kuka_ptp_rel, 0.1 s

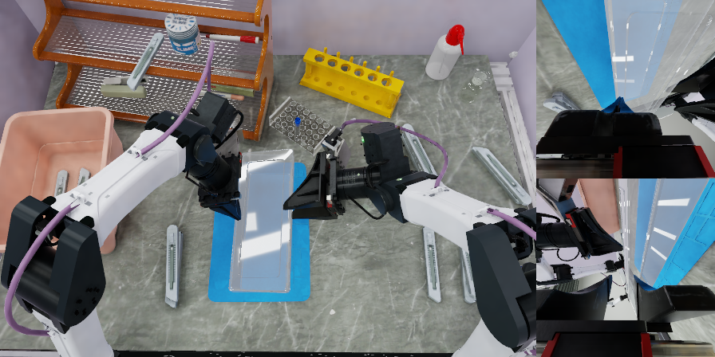R joints 20 107 56 4 -59 49, 300 -26 111, 5 93 -36, -2 -36 -93, 41. L joints -27 112 87 -57 17 -26, 296 82 83, -1 -34 -94, -2 -94 34, 0. Camera 14 -5 845, 42 3 -91, 2 -100 -3

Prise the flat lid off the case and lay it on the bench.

R: PTP_REL {A1 0.01, A2 0.13, A3 0.10, A4 0.12, A5 -0.19, A6 0.07}
R: GRIP(40.2)
